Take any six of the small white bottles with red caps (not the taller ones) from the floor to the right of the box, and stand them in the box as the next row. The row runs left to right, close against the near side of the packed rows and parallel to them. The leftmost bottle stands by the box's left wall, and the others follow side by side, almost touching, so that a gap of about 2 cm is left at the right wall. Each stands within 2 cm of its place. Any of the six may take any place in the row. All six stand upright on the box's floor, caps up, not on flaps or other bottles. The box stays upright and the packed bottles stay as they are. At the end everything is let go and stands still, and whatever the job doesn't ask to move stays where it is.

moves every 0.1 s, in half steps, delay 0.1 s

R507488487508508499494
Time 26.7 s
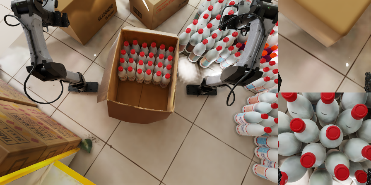C577 R618674379501589546600502496094 L393673386500590544600501498094

R514474475516514499494
R546460446530536496492
R576446424542556493494
R605438403551576484492
R616434397552588474494
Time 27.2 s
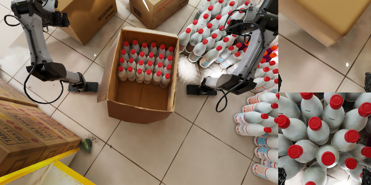C577 R626671369512584553597501476083 L393673386500590544600501498094

R617434401552590468492
R615428405551588462494
R617424403551586454491
R618418398548586448494
R626436398538582449492
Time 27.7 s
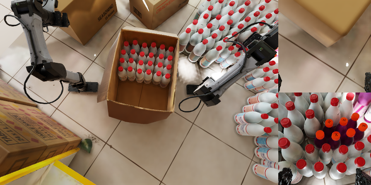C577 R646663345560560552566498425069 L393673386500590544600501498094

R635456401530576451494
R631504403519566464491
R621536408512556475494
R602578424506544496492
R591606439501534510495
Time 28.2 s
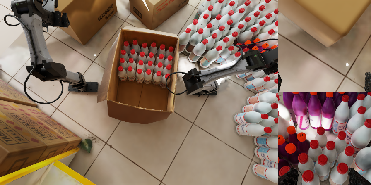C577 R669672324585549519522498403056 L393673386500590544600501498094

R579616460500522524492
R568616473499516532494
R551570488500510520500
R538536495501506510500
R522500500502502496500
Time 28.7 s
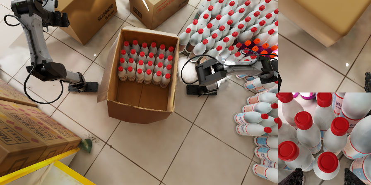C577 R681700318570571507511499401047 L393673386500590544600501498094

R518484503503500492500
R516480503503500490500
R514480503503500490500
R516480501503500490500
R514480501503500490500
R514480501503500490500
R514482501503500492500
R514482501503500492500
R514482501503500490500
R514482501503500490500
R514482501503500492500
R512482501501500492500
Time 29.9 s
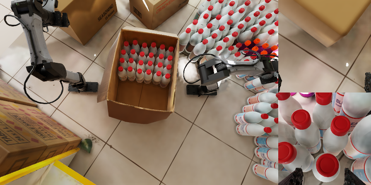C577 R682701318569572506511499401047 L393673386500590544600501498094

R512482501501500492500
R512482501503500492500
R512482501503500492500
R512482501503500492500
R512482501501500492500
R512482501501500492500
R512484503501500492500
R512484503501500492500
R512484503501500492500
R510484501501500492500
R510486501502500494500
R508486501502500494500
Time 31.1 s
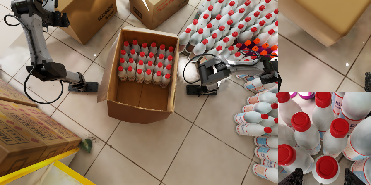C577 R682701317570571506510499401047 L393673386500590544600501498094

R506488502
R506488502
R516510499502502502500
R526530496501502508500
R530538496501502512500
R526534498501502510500
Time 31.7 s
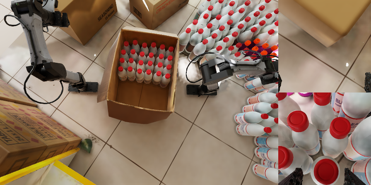C577 R684704317567574506510499400047 L393673386500590544600501498094

R518512501502500502467
R514496501502500496467
R510488501502500494482
R510488501502500494486
R510488501502500494486
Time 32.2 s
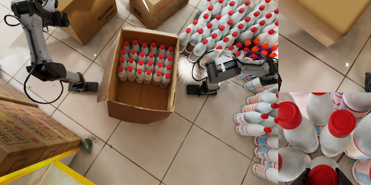C577 R685709317564577505509499400028 L393673386500590544600501498094

R510488501502500494486
R484460503498496498490
R460432505496492502490
R411410513491484517490
R371392516488476529490
R336370531489466533490
R310366537489460539490
R316368557492452529490
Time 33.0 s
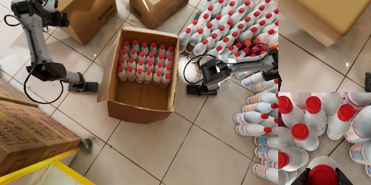C577 R671690320555583508519497402028 L393673386500590544600501498094

R333372571497446516490
R367366595510438495490
R398352606520436478490
R404346610530430470490
R398342608537424465490
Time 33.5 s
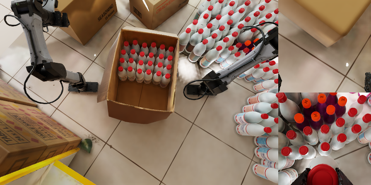C577 R646659341551578536560498420028 L393673386500590544600501498094

R371360594538416471490
R350372580540410477490
R322394556537402487490
R310410533534398495490
R302428504528394502490
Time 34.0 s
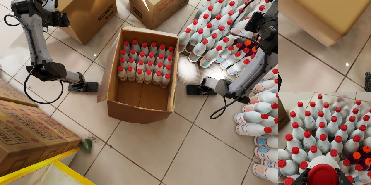C577 R617634360521557579597498475028 L393673386500590544600501498094

R302442483523394506490
R304452457517394509490
R309454443515394511490
R310474429509400509490
R309490421505402508490
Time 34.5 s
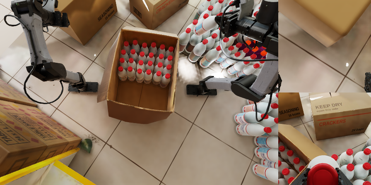C577 R574628354454552572584500554028 L393673386500590544600501498094

R310496405505408508490
R316494400505416512490
R319496388505424516490
R324500383503434518490
R328510381499444518490
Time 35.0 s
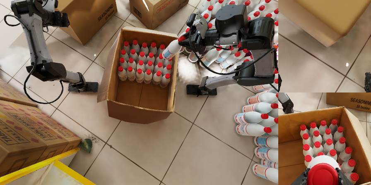C577 R537639332426562526533500594028 L393673386500590544600501498094

R330516385495454518490
R330536399495466516490
R326550405495472514490
R327568423497480514490
R327576439497486516490
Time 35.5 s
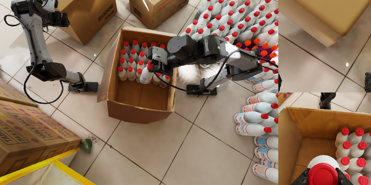C577 R507657310427569502504502600028 L393673386500590544600501498094

R329588473499494518490
R329594495499500518490
R336594533501504518490
R342592563505508518490
R375548564508506521490
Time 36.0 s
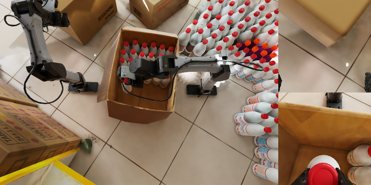C577 R478689308434575500501501600028 L393673386500590544600501498094

R402506552510502525490
R441468521508496527490
R464448503506496528490
R488476495503496512490
R508514495502498496490
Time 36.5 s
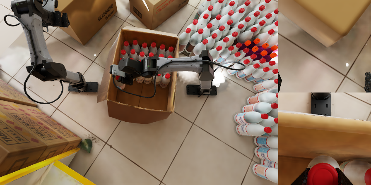C577 R468703316435576504505499600028 L393673386500590544600501498094

R506508496
R504502494
R500494494
R500492494
R498492494
R498494494
R498492494
R498492494
R498492494
R498492494
R498492494
R498492494
R498494494
R500492494
R498492494
R498492496
R498492496
R498492496
R498492496
R498492496
R498492496
R498492496
R498492496
R498492498
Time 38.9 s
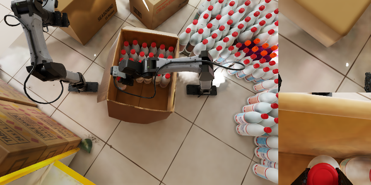C577 R469705316437577504504499600028 L393673386500590544600501498094

R498494500
R498492502
R498494502
R481484512499502512490
R462472523500504522490
R460486523501504518490
R462502521501504514490
R467512519501504510506
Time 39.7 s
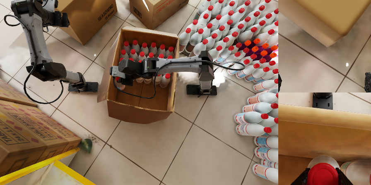C577 R468705315435576504504499600028 L393673386500590544600501498094

R467512517501504510500
R489522515500504500519
R511536513499502490518
R529506510497504486512
R549476506497504482500
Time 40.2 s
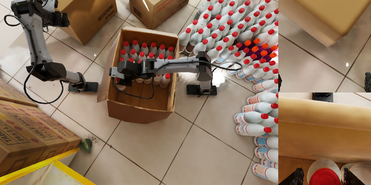C577 R467707316436577504504499600046 L393673386500590544600501498094

R573452508494508480500
R591434509494510478500
R636422521492516475500
R667412535490522473500
R697438553489528465500
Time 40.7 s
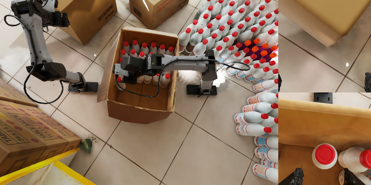C577 R477695315440580503505499600046 L393673386500590544600501498094

R712466566489532459500
R714496567486536453500
R715516561484538449500
R709516556482542453500
R707508552483544457500
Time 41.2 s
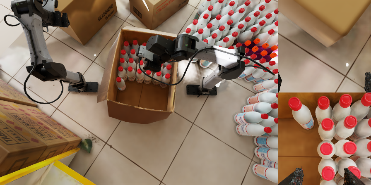C577 R509679328450586510523501597046 L393673386500590544600501498094

R705504550483548463500
R704504546481552467500
R698508545482558473500
R690512541482562477500
R680518542485566483500
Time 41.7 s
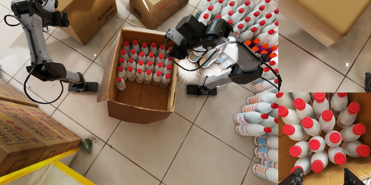C577 R542671343461589521552502585046 L393673386500590544600501498094

R670524545487568487500
R672536541487572487500
R673544534487574487500
R676552518483578485500
R675556506481580487500
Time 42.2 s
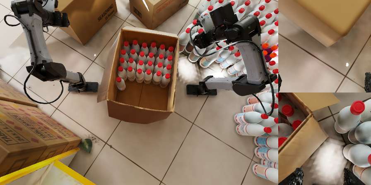C577 R575670357477589540588502548046 L393673386500590544600501498094

R675552502485584491500
R673546506492586495500
R672540494502588496500
R672534490512588495500
R669540475519588492500
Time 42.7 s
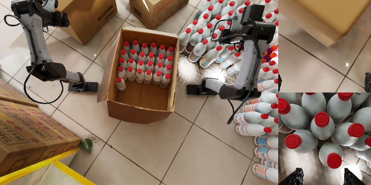C577 R613675360508589544599498485046 L393673386500590544600501498094

R668544465523586488500
R661564451527582482500
R656574444530578474500
R640576445534570471500
R630564450536566469500
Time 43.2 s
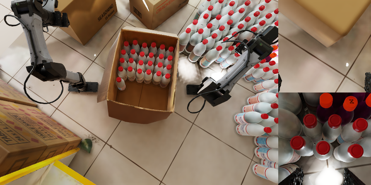C577 R644688348544580540571497430046 L393673386500590544600501498094

R594564477517542489500
R560574497501524512500
R533540509501510512500
R514518503502508506500
R502502498506506500500
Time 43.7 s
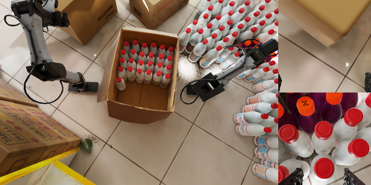C577 R659698344555577534555497417046 L393673386500590544600501498094

R498498494508506497500
R500506494506506502500
R502512494504506504500
R500514496502506504500
R500514496502506504500
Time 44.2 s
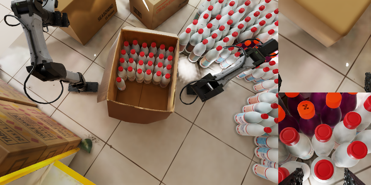C577 R659697344557574535555497416046 L393673386500590544600501498094

R500514496502506504500
R502514494502506504500
R502514494502506504500
R502514494502506504500
R500514496502506506500
R500514496502506506500
R500514496502506506500
R500514496502506504500
R500514496502506504500
R500514496502506504500
R500516496502506506500
R498516494502506506500
R498516496500504504500
R498516496
R498516496
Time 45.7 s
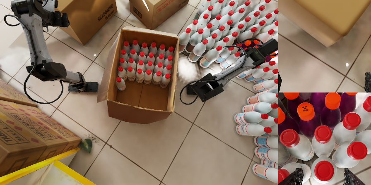C577 R659696344557574535554498416046 L393673386500590544600501498094

R498516494
R498514494
R498512496
R498508496
R498508496
R498508496
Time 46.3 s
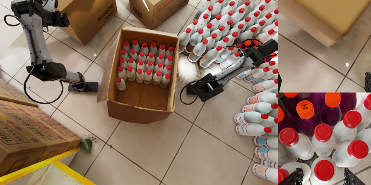C577 R659697344557575535554499416046 L393673386500590544600501498094

R498508496
R498508496
R500508496
R500506498
hold
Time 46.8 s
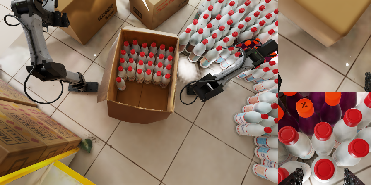C577 R658698344556575535553499415046 L393673386500590544600501498094

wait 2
R506542500491502517500
R510582501482502531500
R510590501481502534500
R506586502480500532500
R500544500489500517467
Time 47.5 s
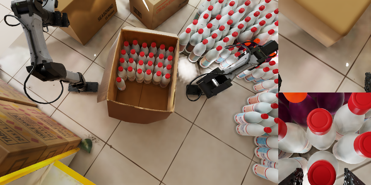C577 R660709344546585527552499415046 L393673386500590544600501498094

R500512500496500506467
R500504500498500502482
R500504500498500502483
R500504500498500502483
hold
R487472491494496506490
R476442482491494509490
R453406458483494515490
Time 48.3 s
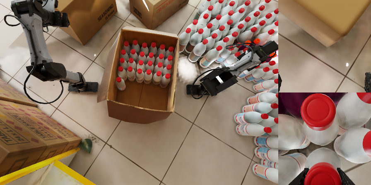C577 R659711343541588525552499415031 L393673386500590544600501498094

R435380441481494520490
R415350442481488516490
R396338450483480515490
R407318489499468490490
R423304522515458465490
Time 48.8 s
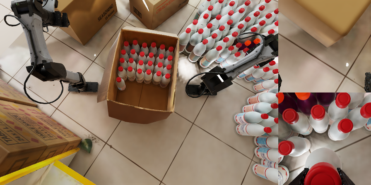C577 R652682337540589523554497416031 L393673386500590544600501498094

R416314557531446457490
R408322575541440459490
R385344593546428470490
R372360604549422480490
R346396588538412493490
